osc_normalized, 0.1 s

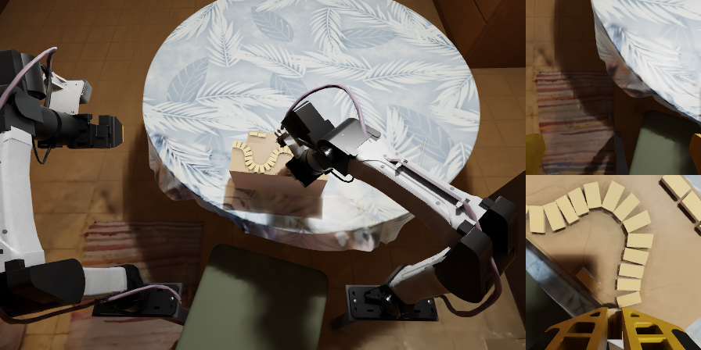R 273 -95 183, 37 16 -92, 62 -78 11, 8. L 279 354 305, 48 -2 -88, 1 -100 3, 94. Camera -112 -23 841, 48 3 -87, 2 -100 -2

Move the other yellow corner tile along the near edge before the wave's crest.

[0.000, 0.026, -0.010, -0.023, 0.002, 0.108, 0.91, 0.000, 0.000, 0.000, 0.000, 0.000, 0.000, -1.00]
